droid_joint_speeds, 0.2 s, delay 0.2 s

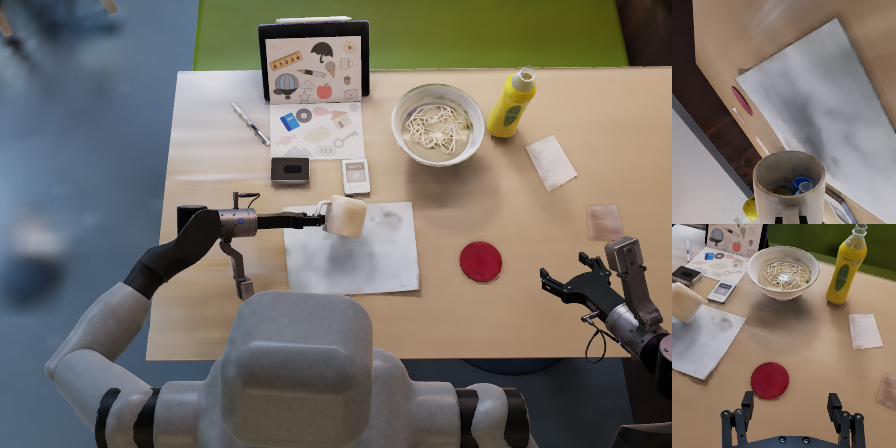R joints -52 30 78 -127 32 46 68, 262 -431 260, 75 31 -58, 38 -92 0, 71. L joints -24 37 41 -89 98 -45 19, 420 2 86, 19 -91 -36, 45 41 -79, 15. Camera -49 -28 1262, 36 -1 -93, 0 -100 1

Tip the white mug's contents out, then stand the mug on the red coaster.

[0.00, 0.00, 0.00, 0.00, 0.00, 0.00, 0.00, 0.00, -0.02, 0.19, 0.16, -0.21, 0.56, 0.42, 0.28, 1.00]
